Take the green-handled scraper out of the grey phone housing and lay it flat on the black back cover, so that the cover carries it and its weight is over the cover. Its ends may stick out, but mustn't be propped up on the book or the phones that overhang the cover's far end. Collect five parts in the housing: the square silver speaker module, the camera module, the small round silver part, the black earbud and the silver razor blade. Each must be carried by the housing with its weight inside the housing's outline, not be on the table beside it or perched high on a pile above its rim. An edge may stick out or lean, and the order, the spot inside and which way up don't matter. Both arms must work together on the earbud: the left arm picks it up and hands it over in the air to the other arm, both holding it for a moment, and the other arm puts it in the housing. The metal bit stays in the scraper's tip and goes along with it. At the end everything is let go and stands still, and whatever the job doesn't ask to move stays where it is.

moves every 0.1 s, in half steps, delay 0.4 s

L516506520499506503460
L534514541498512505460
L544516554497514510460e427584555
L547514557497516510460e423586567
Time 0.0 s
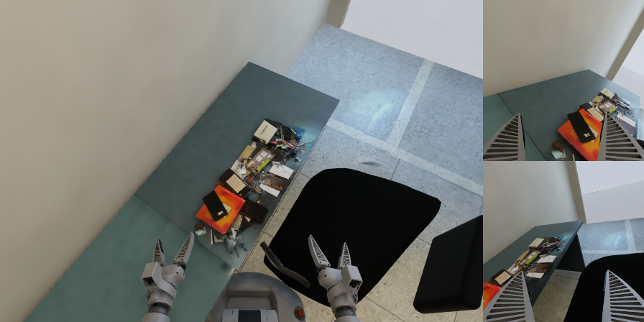C560 R569763316501536593595529488119e529719163 L435761323502536593595471510109e442719160

L554514559497520510460
L531506538498512507481
L529504538500510506500
L541514547498512507500
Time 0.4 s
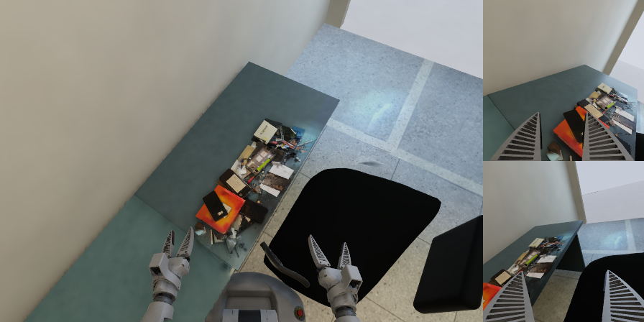C560 R569763316501536593595529488119e529719163 L443765332508539592597476501034e434730168

L547518557496516508500
L527508539498510507500
L527504539498510507500
L539514547496514508500
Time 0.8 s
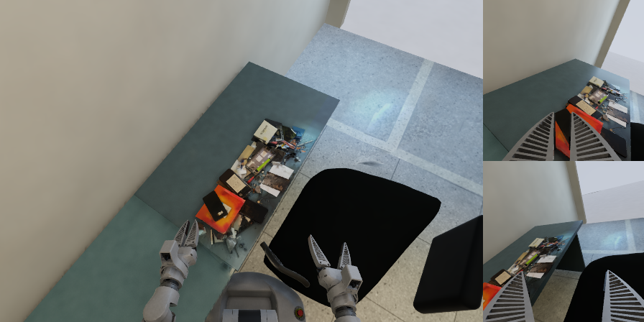C560 R569763316501536593595529488119e529719163 L450767339513541590598480495022e428741179

L545516558497516510500e464540603
L527508539498510507500e470520569
L527506539498510507500
L539514547496514508500
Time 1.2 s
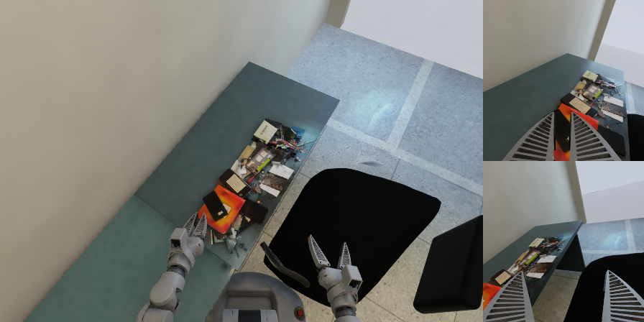C560 R569763316501536593595529488119e529719163 L457770347519544588598484486022e423750194

L545516558497516510500
L527506539500510506500
L527506539498510505500
L539516547496514508500
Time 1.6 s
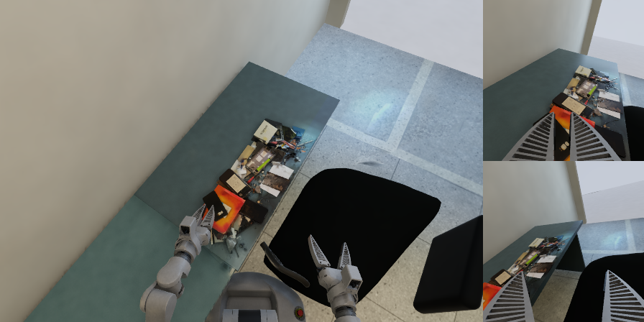C560 R569763316501536593595529488119e529719163 L464773356524547585597489479022e419755210

L545514558497516510500e471494600
L525506538498510507500e474490563
L519508540498508507500
L536516546496512508500
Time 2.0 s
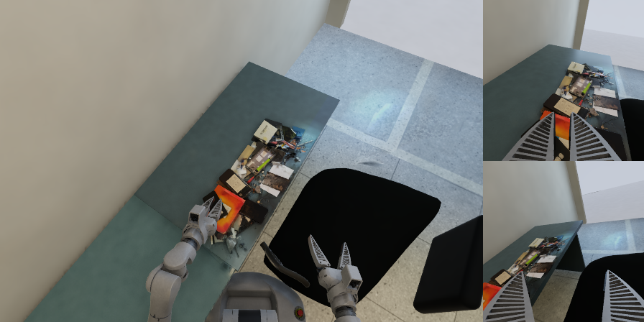C560 R569763316501536593595529488119e529719163 L472776365530550581595492470022e416756225

L542516557497516510500
L524506540498510507500e481480563
L520504542498508507500
L534512551498512507500
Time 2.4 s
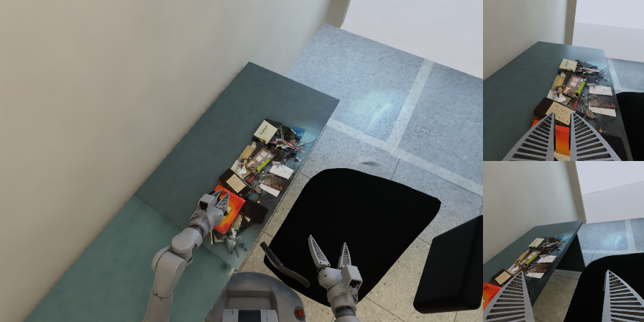C560 R569763316501536593595529488119e529719163 L479779373534553578593496462022e412755240

L541512559499516509500
L520502544500510506500
L519500546500508506500
L536510551498512507500
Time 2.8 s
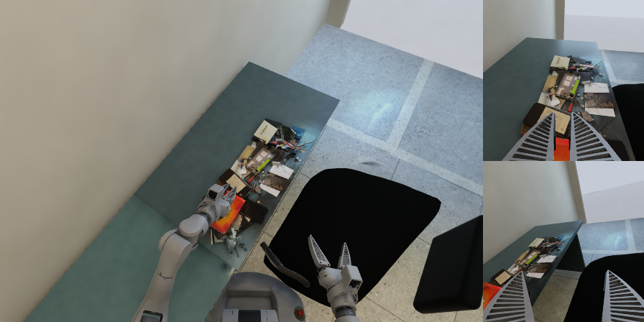C560 R569763316501536593595529488119e529719163 L488783382539558572588500453022e411750256

L540508562497514510500e497444589
L519498546500508506500e491454561
L511498552502506506500
L530518551498510507500
